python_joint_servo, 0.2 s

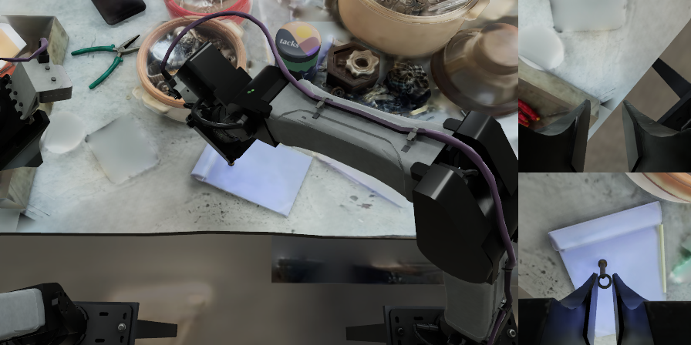R joints 52 118 94 -37 0 0, 297 61 69, 29 36 -88, 78 -63 0, 15. L joints 15 81 74 -77 21 70, 245 344 166, 20 -32 -93, -84 -55 1, 33. Camera -7 -4 712, 37 1 -93, 1 -100 -1
right.servo_j([0.901, 2.068, 1.637, -0.654, 0.007, 0.000])
right.gripper.move(0.015)
left.servo_j([0.259, 1.415, 1.297, -1.336, 0.373, 1.223])
left.gripper.move(0.033)

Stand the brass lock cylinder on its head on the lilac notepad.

right.servo_j([0.900, 2.066, 1.622, -0.638, -0.002, 0.034])
right.gripper.move(0.000)
left.gripper.move(0.034)
